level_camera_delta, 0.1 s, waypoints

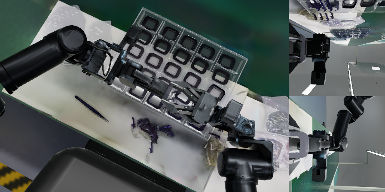R 69 702 143, -89 0 45, 45 0 89, 45. L 51 700 151, 89 0 -45, 0 -100 0, 34. Camera 859, 0 98 19, 100 0 0

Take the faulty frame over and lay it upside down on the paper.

R498500500500499500491 L499499500500500500497
